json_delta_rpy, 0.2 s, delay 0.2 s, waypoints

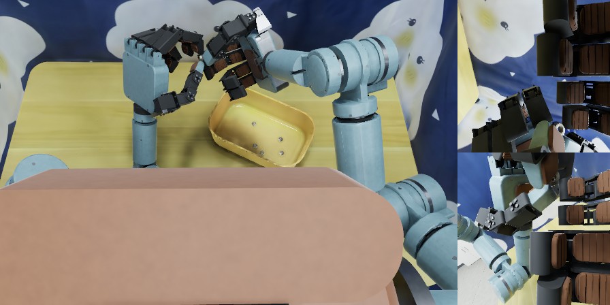R 475 25 283, -34 94 -7, -39 -7 92, 14, tips -68 -80 100, -71 -104 107, -49 -115 106, -14 -81 62, 5 -92 53. L 486 27 297, 47 -82 -33, 74 16 66, 9, tips -70 84 98, -69 107 104, -43 106 96, -12 82 61, 8 92 53. Camera 8 -14 846, 44 -2 -90, -1 -100 1

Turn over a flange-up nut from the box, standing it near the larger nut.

{"right": {"position": {"x": -0.1, "y": -6.2, "z": -0.8}, "rotation": {"roll": -0.3, "pitch": -0.1, "yaw": 0.3}, "grip": 0.13, "thumb": {"thumb_x": -2.7, "thumb_y": 0.9, "thumb_z": 2.0}, "index": {"index_x": -0.8, "index_y": -1.9, "index_z": 1.1}}, "left": {"position": {"x": -0.1, "y": -0.2, "z": 0.0}, "rotation": {"roll": 0.1, "pitch": 0.0, "yaw": -0.3}, "grip": 0.05, "thumb": {"thumb_x": -0.5, "thumb_y": 0.0, "thumb_z": 0.2}, "index": {"index_x": 0.3, "index_y": -0.7, "index_z": -0.4}, "middle": {"middle_x": -0.3, "middle_y": 0.9, "middle_z": 0.7}, "ring": {"ring_x": 0.0, "ring_y": 0.1, "ring_z": 0.2}, "little": {"little_x": 0.0, "little_y": 0.0, "little_z": -0.1}}}
